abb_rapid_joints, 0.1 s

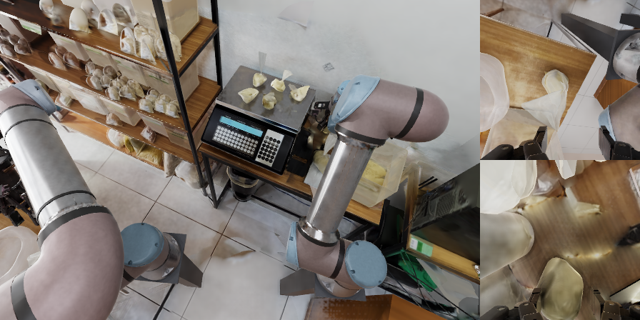R joints 75 -50 105 -155 -89 -58, 661 -333 39, 19 -2 -98, -69 71 -15, 58. L joints 134 -108 113 -64 -79 -137, 22 583 373, -50 -21 -84, 4 -97 22, 60. Camera -121 35 1058, 48 2 -88, 8 -100 2
T_ROB_R: MoveAbsJ [75.4,-50.5,104.9,-155.2,-88.7,-58.4], vmax, fine, tool0;
T_ROB_R: g_MoveTo 57.5;
T_ROB_L: MoveAbsJ [134.2,-108.5,112.8,-63.7,-79.1,-137.0], vmax, fine, tool0;
T_ROB_L: g_MoveTo 59.6;

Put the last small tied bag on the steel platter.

T_ROB_R: MoveAbsJ [75.2,-50.3,105.3,-154.1,-87.8,-58.9], vmax, fine, tool0;
T_ROB_R: g_MoveTo 57.0;
T_ROB_L: g_MoveTo 60.1;
